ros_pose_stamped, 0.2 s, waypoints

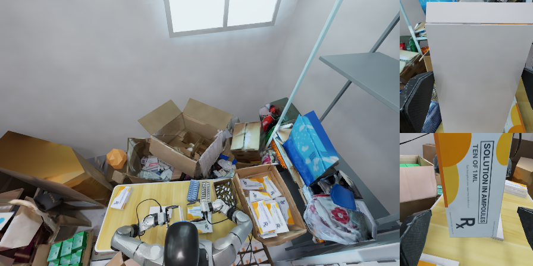R 213 2 164, -15 99 -4, 98 16 16, 81. L 201 59 189, 15 -99 2, -97 -15 -18, 75. Camera -49 -63 1125, 67 -3 -74, -7 -100 -3
right_pose: {position: {x: 0.2131, y: 0.0021, z: 0.1643}, orientation: {x: -0.426, y: -0.584, z: -0.490, w: 0.487}}
right_gripper: {position: 0.0812}
left_pose: {position: {x: 0.2005, y: 0.0586, z: 0.1886}, orientation: {x: 0.488, y: -0.504, z: 0.578, w: 0.417}}
left_gripper: {position: 0.0753}

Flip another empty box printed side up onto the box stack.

right_pose: {position: {x: 0.2119, y: 0.0039, z: 0.1660}, orientation: {x: -0.422, y: -0.582, z: -0.492, w: 0.491}}
right_gripper: {position: 0.0822}
left_pose: {position: {x: 0.1988, y: 0.0573, z: 0.1906}, orientation: {x: 0.486, y: -0.501, z: 0.578, w: 0.422}}
left_gripper: {position: 0.0651}
